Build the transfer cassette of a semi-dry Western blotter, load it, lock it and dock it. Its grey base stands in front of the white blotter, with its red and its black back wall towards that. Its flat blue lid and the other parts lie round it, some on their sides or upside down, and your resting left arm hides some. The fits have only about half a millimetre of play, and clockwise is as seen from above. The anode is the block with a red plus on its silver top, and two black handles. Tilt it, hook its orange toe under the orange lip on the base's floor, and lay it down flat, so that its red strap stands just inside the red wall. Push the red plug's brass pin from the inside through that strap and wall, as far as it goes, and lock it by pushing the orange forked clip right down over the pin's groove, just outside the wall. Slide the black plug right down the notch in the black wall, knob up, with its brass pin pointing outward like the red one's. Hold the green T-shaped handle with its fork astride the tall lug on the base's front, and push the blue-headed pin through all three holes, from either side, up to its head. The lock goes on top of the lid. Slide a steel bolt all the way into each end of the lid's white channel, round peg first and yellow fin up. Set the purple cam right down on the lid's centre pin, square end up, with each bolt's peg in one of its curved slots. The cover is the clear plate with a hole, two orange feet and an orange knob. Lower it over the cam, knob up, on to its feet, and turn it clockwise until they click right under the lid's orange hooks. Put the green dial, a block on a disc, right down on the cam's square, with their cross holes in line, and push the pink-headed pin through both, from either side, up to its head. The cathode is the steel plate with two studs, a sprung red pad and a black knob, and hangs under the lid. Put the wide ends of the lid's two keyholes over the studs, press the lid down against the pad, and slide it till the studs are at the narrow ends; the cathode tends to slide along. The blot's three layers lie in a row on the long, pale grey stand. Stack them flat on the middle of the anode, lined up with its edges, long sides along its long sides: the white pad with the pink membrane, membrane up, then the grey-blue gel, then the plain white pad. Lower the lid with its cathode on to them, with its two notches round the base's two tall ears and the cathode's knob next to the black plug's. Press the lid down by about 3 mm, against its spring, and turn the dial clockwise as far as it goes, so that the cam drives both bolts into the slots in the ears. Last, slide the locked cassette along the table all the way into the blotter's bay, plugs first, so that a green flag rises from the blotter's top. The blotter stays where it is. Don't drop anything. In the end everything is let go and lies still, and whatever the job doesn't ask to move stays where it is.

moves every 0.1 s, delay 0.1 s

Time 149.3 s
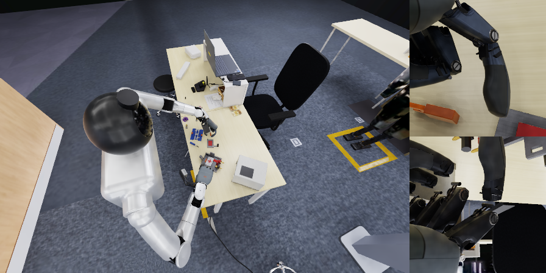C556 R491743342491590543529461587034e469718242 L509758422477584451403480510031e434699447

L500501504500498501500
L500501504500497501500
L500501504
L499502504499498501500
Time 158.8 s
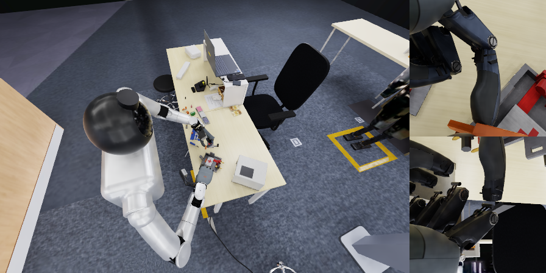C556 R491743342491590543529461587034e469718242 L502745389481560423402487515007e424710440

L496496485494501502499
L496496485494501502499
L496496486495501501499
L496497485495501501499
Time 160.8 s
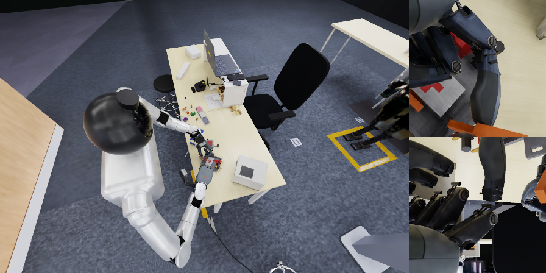C556 R491743342491590543529461587035e469718242 L498740367472534410404487525007e425713427

L498500494
L498500494498501501499
L498500495
L498499495498501500499
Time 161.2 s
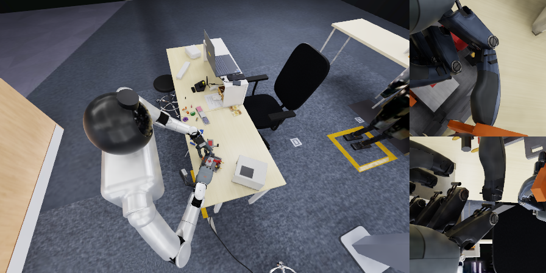C556 R491743342491590543529461587035e469718242 L497740365471532410404487526007e425714426

L498500495
L498500495498500501499
L498500495
L498500495
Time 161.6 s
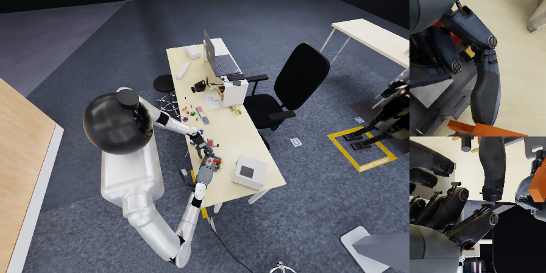C556 R491743342491590543529461587035e469718242 L497740364471530409404487526007e425714425

L499499495498501500499
L499499495
L499499495
L498499496499500500499
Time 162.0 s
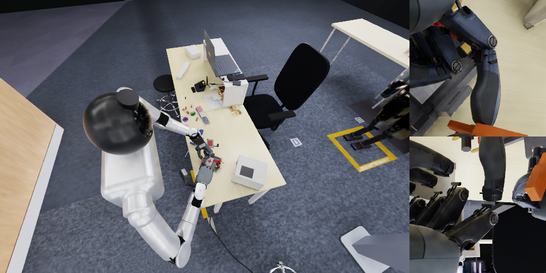C556 R491743342491590543529461587035e469718242 L497740363471529409405487527007e425714425

L499500497
L499500498
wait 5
R504490508503500501500
R508481516506500501500
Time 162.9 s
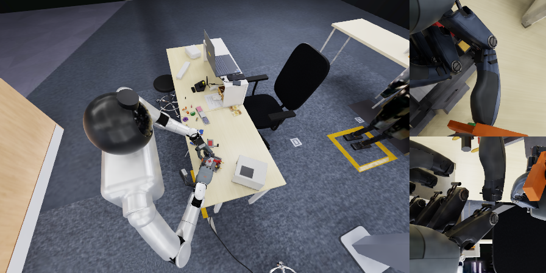C556 R491742343491589544530461587035e469718243 L496740362471528409405487527007e425714424

R511477521507500501500
R510479522506501501500
R508485519505501500500
R505490515504500499500
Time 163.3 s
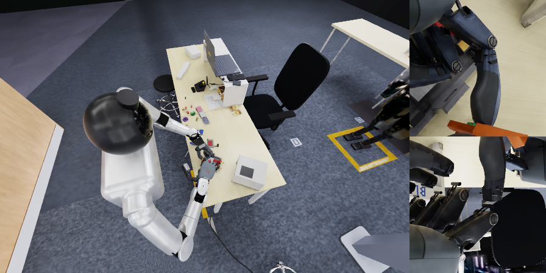C556 R494735350490586551531454583035e471719248 L496740362471528409405487527007e425714424

R504493512503500499500
R504493510
R502495508502500500500
R502497508
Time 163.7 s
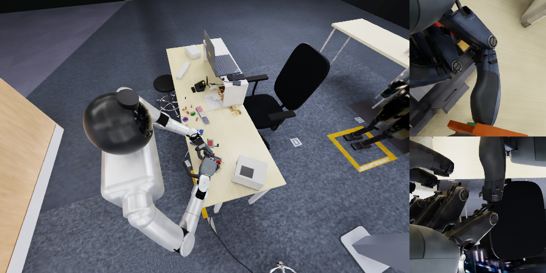C556 R496732354491584554531451582035e473720252 L496740362471528409405487527007e425714424

R502499508502501500500
R501499509
R500500508
R501499507501500499500
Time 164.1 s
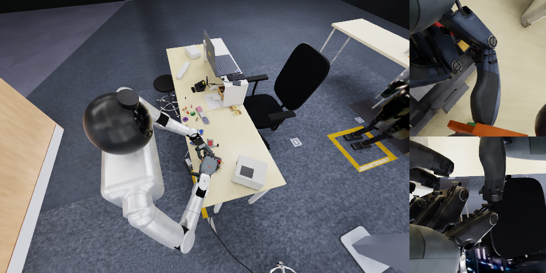C556 R497732357491583555532450580035e473721254 L496740362471528409405487527007e425714424

R501501505
R499503505
R499503504
R499503504
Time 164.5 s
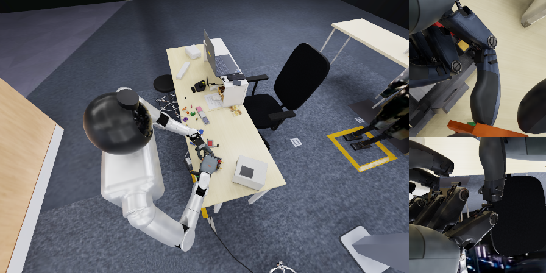C556 R497733358492583556532449580035e473721256 L496740362471528409405487527007e425714424

R499503504
R499502504
R499502503
R499503503
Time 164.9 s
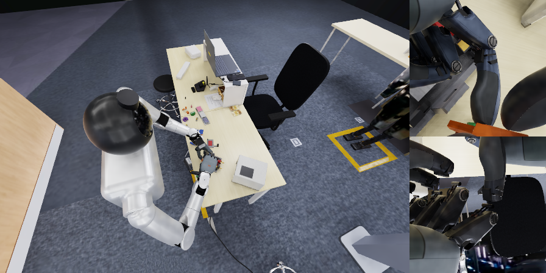C556 R497735359492583556532449580035e472722257 L496740362471528409405487527007e425714424

R499503504
R499503504
R499503504
R499502504
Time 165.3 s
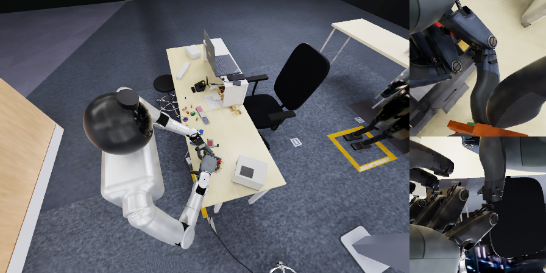C556 R497736360492583556532449580035e472722258 L496740362471528409405487527007e425714424

R499501503
R499500502
hold
hold
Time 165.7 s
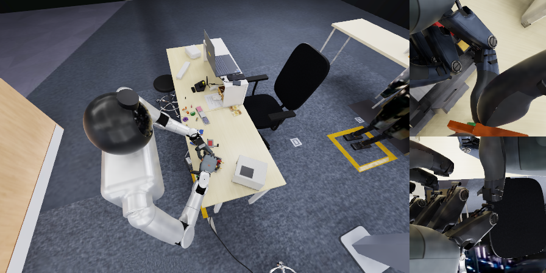C556 R497737361492583556532449580035e472722259 L496740362471528409405487527007e425714424

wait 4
R500500500500500500461
R500500500500500500461
R500499500501500500492
R500499500500500500492
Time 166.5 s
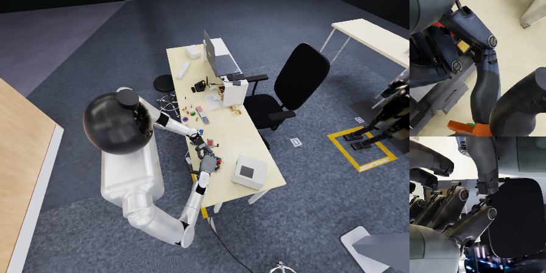C556 R496737361492583556531449580013e472722259 L496739362471528408404487526007e425714424

R500499500500500500492
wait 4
L499501500500501500529
L499501500500501500529
L500501500500500501515
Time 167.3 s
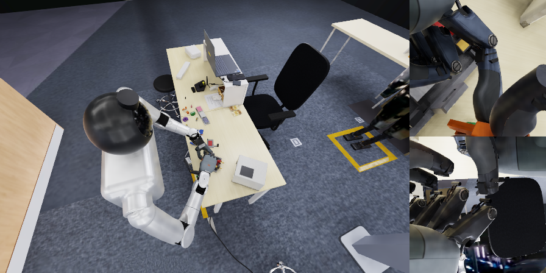C556 R496736361492582556531449580013e472722259 L496740362470528409405487527016e425714424

L502499501500499500506
L502499501500500500505
hold
hold
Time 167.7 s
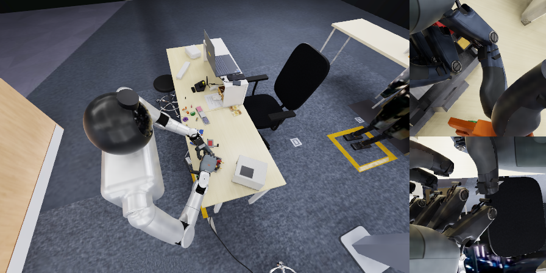C556 R496736361492582556531449580013e472722259 L496740362470528409405487527023e425714424

hold
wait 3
L502498505
L503496511
L505496515
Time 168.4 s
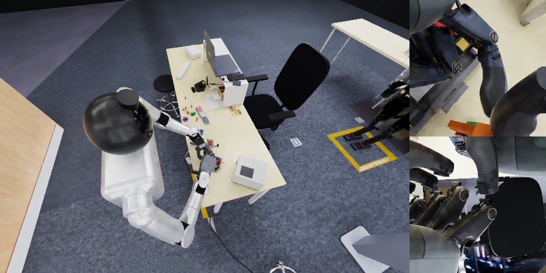C556 R496736361492582556531449580013e472722259 L496739363469527409405487528023e426713425

L505497515
L503498510
L502499510503502497500
L503498513506504495500
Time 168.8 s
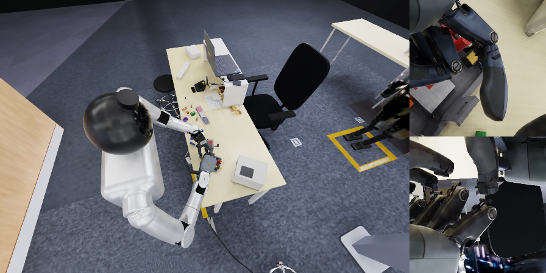C556 R496736361492582556531449580013e472722259 L498737367469528409405487528023e427712427

L504497515508505494500
L503498512506505495500
L502498512507506494500
L502499514509507493500
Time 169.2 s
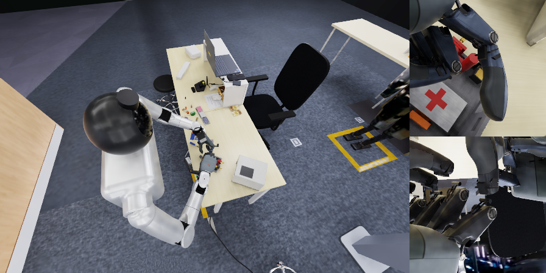C556 R496736361492582556531449580013e472722259 L499736372466537413406492533023e430710431

L503497514509506493500
L503497514509506493500
L502497514509507493500
L503498513509506493500
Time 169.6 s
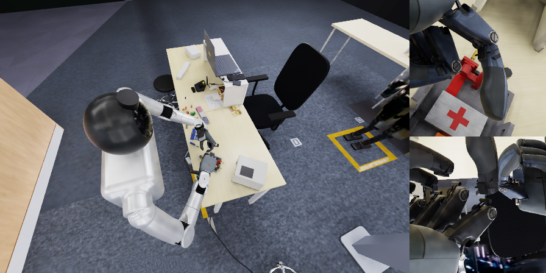C556 R496736361492582556531449580013e472722259 L500735377462552423409497542023e433706436

L503498513509507493500
L503497514509508492500
L503497514509506493500
L503498514509506493500
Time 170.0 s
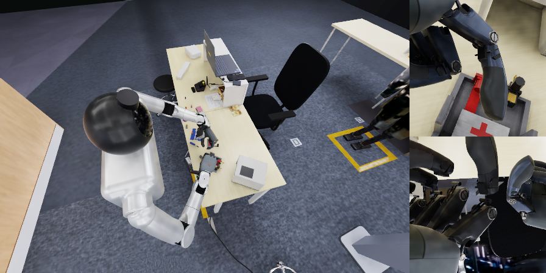C556 R496736361492582556531449580013e472722259 L501734382461565434414501551023e437701440

L502497514509507492500
L503497514509506493500
R504497503498500500492 L502498511507505495500
R509494505496500500492 L502499508505504496500
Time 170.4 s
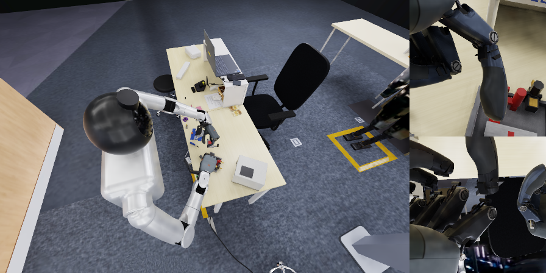C556 R497737361492583555531450580013e473722259 L502733387463575446419502559023e439697443

R512489507496500500492 L502499507505503496500
R512489507496500500492 L502500508505503496500
R512489507496500499492 L501499507504503496500
R513489507496501499492 L501499507504503497500
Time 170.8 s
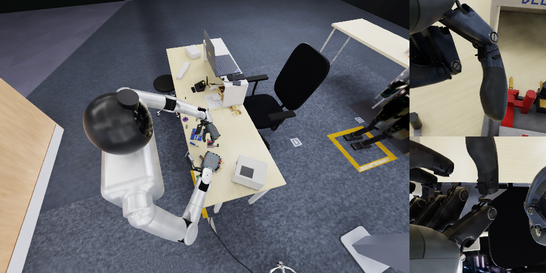C556 R501734363491587549532456584013e477721262 L503732390464580453422503563023e441694445

R509492505 L500500505503502498500
R509497505497500500492 L501500506504502497500
R511502506494500500492 L501500508505503496500
R514501507494501499492 L502498508505504496500e504488508
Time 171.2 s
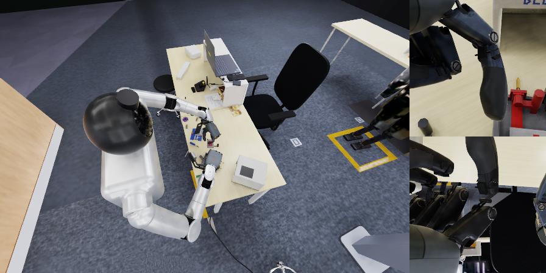C556 R505733365491590544532461586013e480719265 L503732392466584458425502566023e441693446

R513501507495500500492 L502499508505504496500e505488508
R512502507495500500492 L502499509506504496500
R510501506496500499492 L501500508505502497500
R510502506495500499492 L501499507504503496500
